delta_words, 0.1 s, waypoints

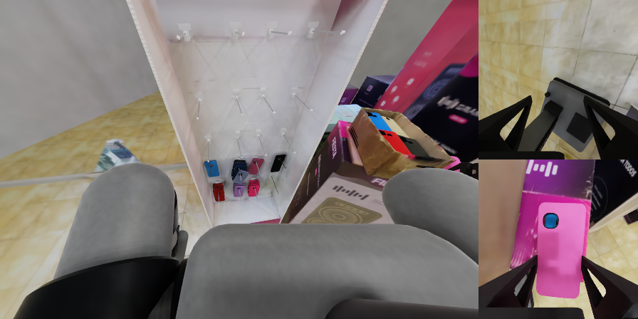R 810 405 301, 15 79 60, 97 1 -25, 72. L -296 869 -84, -15 87 -46, -31 41 86, 89. Base. Camera 447, 0 72 69, 100 0 0

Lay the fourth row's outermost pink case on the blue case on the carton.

R up 5 away 8 close 6 L right 0 tipaway 0 B500500500
